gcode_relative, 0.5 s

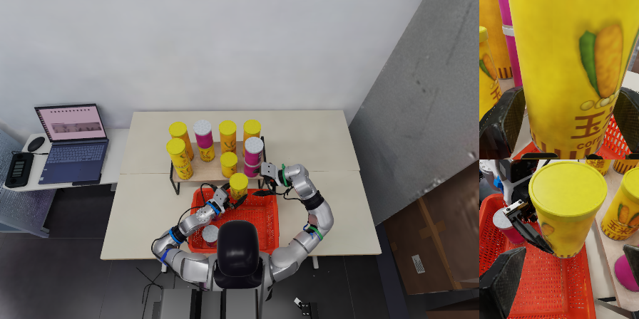R 294 -64 275, 7 81 -58, 100 -8 1, 81. L 297 -7 214, 63 -78 -1, -78 -63 0, 67. Camera -129 11 1174, 50 -2 -86, -3 -100 1

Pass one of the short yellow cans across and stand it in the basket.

T1 G91 G1 X3.9 Y48.5 Z-12.5 A0.0 B0.0 C0.0 S81.3
T2 G91 G1 X0.1 Y0.2 Z0.3 A0.0 B0.0 C0.0 S53.7
